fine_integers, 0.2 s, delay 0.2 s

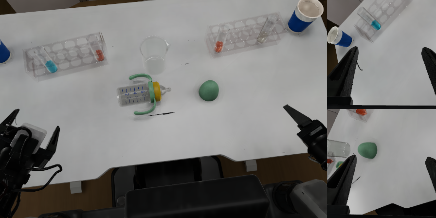R 182 -308 149, 83 11 -55, -37 -62 -69, 85. L 232 281 197, 89 -14 -44, -38 -76 -53, 83. Camera 55 26 706, 33 -4 -94, -13 -99 0
18176,-30759,14922,-21913,9724,-11038,8509,23213,28069,19707,-22797,9472,-15023,8344

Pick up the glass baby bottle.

18241,-27395,17468,-19124,16479,-4727,7260,29424,17613,18990,-23503,14719,-10773,7368
